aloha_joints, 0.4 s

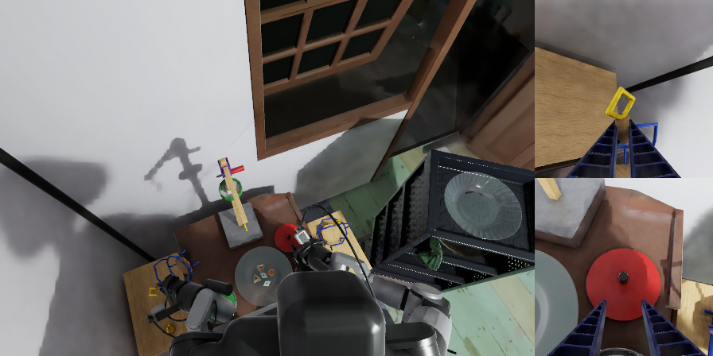R joints -30 -36 62 -90 -3 32 -45, 400 -58 75, 60 41 -69, 57 -82 1, 41. L joints 16 23 -19 -120 -45 90 -58, 235 447 185, 28 82 -51, 69 20 70, 14. Camera 48 59 1342, 46 -1 -89, -4 -100 -1
[0.273, 0.395, -0.333, -2.090, -0.782, 1.578, -1.008, 0.13, -0.517, -0.635, 1.079, -1.575, -0.060, 0.565, -0.783, 0.40]

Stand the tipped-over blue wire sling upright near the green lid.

[0.246, 0.374, -0.478, -2.046, -0.986, 1.572, -0.964, 0.00, -0.517, -0.635, 1.079, -1.575, -0.060, 0.565, -0.783, 0.40]
